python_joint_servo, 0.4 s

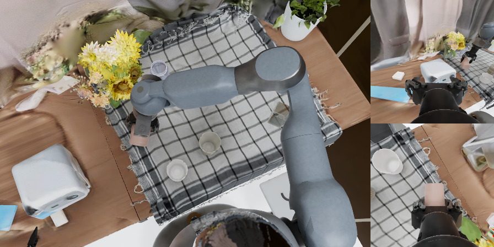R joints 34 74 -83 85 10 -7 -56, 482 56 66, 7 18 -98, 52 84 19, 67. L joints 151 -49 -114 -121 -65 21 43, 295 456 261, 75 -31 -58, -37 -93 3, 103. Camera 113 48 1184, 28 -12 -95, -40 -92 0
right.servo_j([0.585, 1.295, -1.444, 1.483, 0.174, -0.119, -0.970])
right.gripper.move(0.067)
left.servo_j([2.631, -0.860, -1.981, -2.110, -1.138, 0.363, 0.747])
left.gripper.move(0.103)

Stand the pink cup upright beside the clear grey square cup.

right.servo_j([0.696, 0.986, -1.525, 1.938, -0.147, -0.277, -0.802])
right.gripper.move(0.026)
